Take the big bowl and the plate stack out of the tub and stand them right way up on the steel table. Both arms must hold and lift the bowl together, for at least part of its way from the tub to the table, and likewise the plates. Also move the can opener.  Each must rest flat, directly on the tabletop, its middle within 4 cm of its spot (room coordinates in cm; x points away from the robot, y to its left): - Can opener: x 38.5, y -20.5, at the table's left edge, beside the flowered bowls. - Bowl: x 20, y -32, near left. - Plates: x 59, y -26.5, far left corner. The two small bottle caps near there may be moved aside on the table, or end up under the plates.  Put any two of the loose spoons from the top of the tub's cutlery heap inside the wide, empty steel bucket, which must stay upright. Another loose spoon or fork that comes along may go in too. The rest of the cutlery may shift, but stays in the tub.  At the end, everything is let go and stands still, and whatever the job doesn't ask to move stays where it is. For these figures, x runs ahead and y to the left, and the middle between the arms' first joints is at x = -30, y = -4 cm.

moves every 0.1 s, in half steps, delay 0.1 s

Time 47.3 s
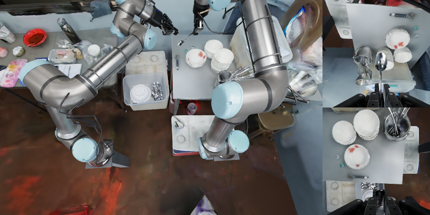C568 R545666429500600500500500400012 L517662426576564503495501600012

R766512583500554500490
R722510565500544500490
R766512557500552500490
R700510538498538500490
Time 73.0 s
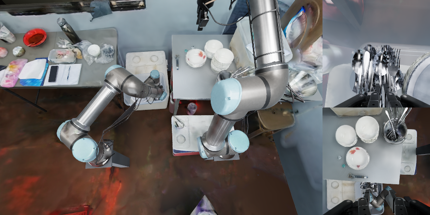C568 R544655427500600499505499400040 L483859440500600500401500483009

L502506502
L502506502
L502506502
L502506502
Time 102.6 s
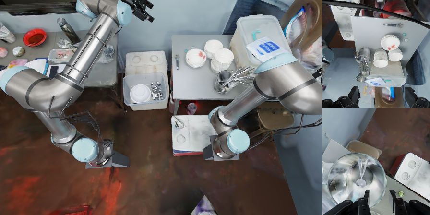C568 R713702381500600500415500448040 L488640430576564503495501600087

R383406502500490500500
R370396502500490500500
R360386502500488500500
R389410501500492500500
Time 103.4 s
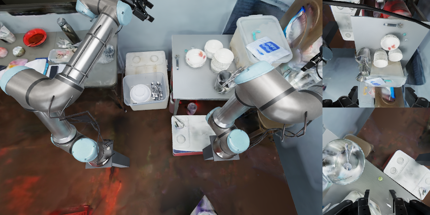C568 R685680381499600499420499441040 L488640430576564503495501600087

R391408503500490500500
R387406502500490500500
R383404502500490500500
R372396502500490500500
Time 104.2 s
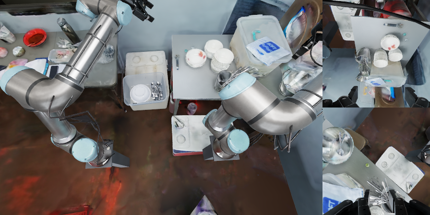C568 R653654382499600500425499434040 L488640430576564503495501600087

R443452500
R467472500
R482484499
R490492500
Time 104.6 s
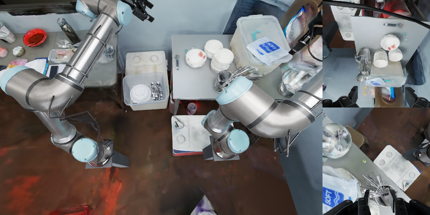C568 R647649382499600500427499432040 L488640430576564503495501600087

R494494499
R496496501
hold
hold
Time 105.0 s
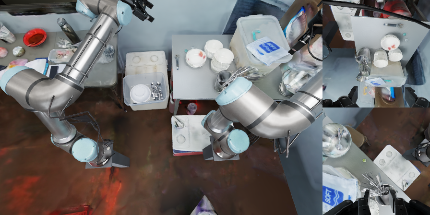C568 R646649382499600500427500432040 L488640430576564503495501600087

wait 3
R501504504498498498500
R497516517496492499500
R492534536491480497500
R482558560485464495500
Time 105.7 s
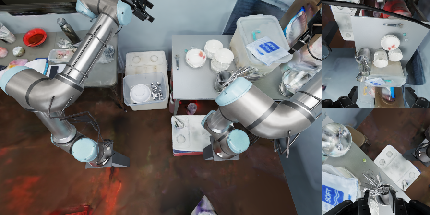C568 R646649383500600500428500431040 L488640430576564503495501600087

R469584587481448493500
R449608613474434490500
R426632635469420487500
R397654652467408484500
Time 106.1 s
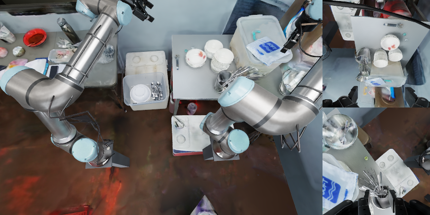C568 R641659394504600492445495417040 L488640430576564503495501600087

R364674664464396480500
R384640628471418485500
R356652629469410483500
R325664624468404479500
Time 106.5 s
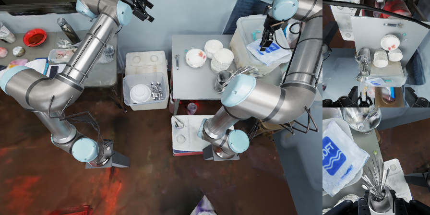C568 R627677412517597482480486403040 L488640430576564503495501600087

R353634597475422482500
R316654597472412479500
R282670587469402475500
R318640564476420478500
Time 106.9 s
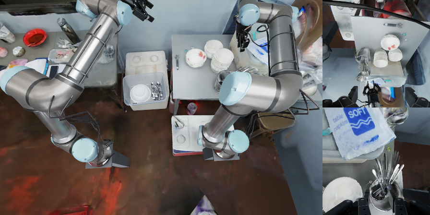C568 R607695425531593480514475404040 L488640430576564503495501600087

R284658554473410474500
R340616534480434481500
R303636524477422476500
R272654508477412472500
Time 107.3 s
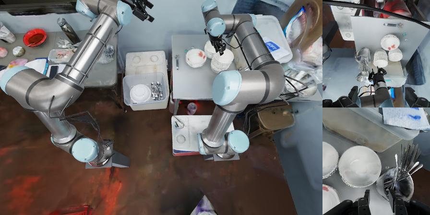C568 R584711431546587485541463417040 L488640430576564503495501600087

R311626501479428475500
R286640483479418471500
R274646464480416469500
R321616466483432474500
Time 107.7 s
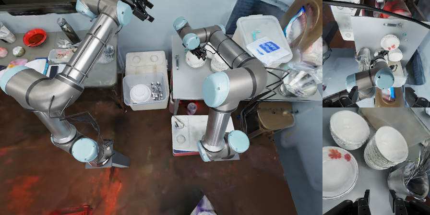C568 R559728431559581495561451438040 L488640430576564503495501600087

R312622450485428472500
R316620437485430472500
R317618427487430472500
R330610422487434472500
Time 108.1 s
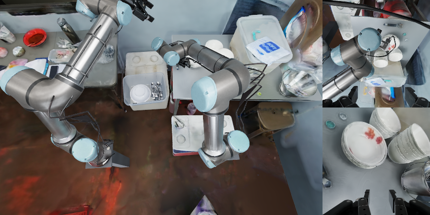C568 R539740426566574507570442458040 L488640430576564503495501600087

R357594428490444475500
R396570441493458481500
R434548459496472487500
R463530476497484492500
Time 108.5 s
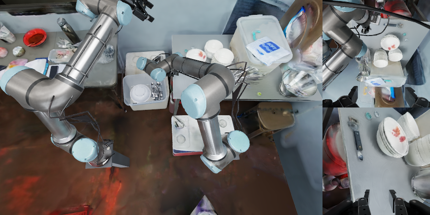C568 R521751418570568521571433478040 L488640430576564503495501600087

R483518487497490496500
R493510493
R497506496
R500504498
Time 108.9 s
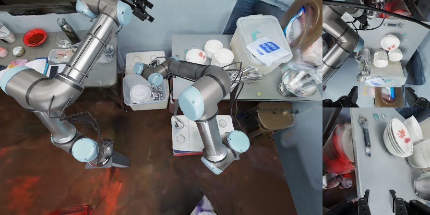C568 R517754416570567524571432482040 L488640430576564503495501600087

R502504498
hold
hold
R494504503
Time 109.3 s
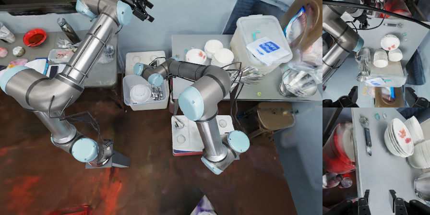C568 R517754416570567524571432483040 L488640430576564503495501600087

R476512514505498503500
R451524531509494506500
R416538551514490512500
R380556570519484515500
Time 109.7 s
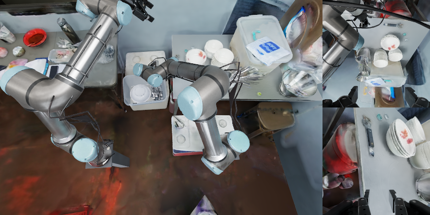C568 R514756418569567527572433483040 L488640430576564503495501600087

R344574582524480520500
R313590590528476523500
R285604593533472529500
R328584571527476524500
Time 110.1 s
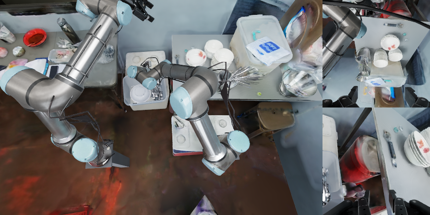C568 R495766428560569539579441483040 L488640430576564503495501600087

R314592565531474525500
R301600555533472529500
R275616548538468532500
R319594534531474527500
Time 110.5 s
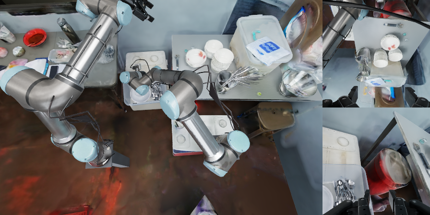C568 R475776435549570552586450485040 L488640430576564503495501600087

R310602519531472529500
R308606503534472531500
R296618485538468534500
R293626465541466537500
